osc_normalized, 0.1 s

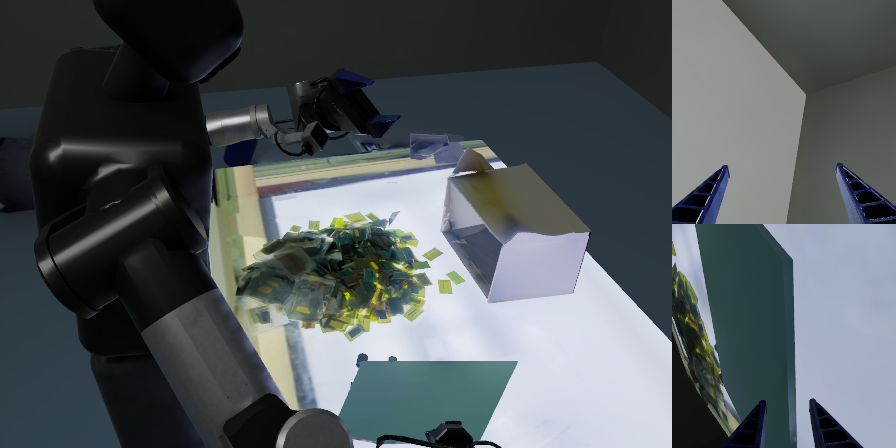R 356 -265 36, 13 79 -59, -17 -57 -80, 30. L 390 129 430, 24 -87 43, 56 -24 -79, 75. Camera 72 -758 895, 20 77 -61, 97 -26 0

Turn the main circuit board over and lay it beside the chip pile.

[-0.008, -0.049, 0.091, 0.000, 0.000, 0.000, 0.36, 0.000, 0.000, 0.000, 0.000, 0.000, 0.000, -0.46]
